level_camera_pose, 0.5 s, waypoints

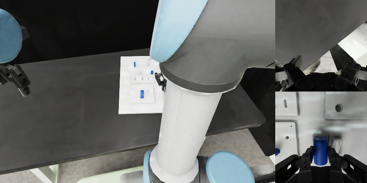R 136 647 593, 0 100 0, 100 0 4, 30. L -338 401 371, -1 100 0, 87 1 -49, 85. Camera 703, 0 75 66, 100 0 0
R534662398500600500600500504030 L415600343499600500587501451085

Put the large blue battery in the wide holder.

R534663398500600500600500504000
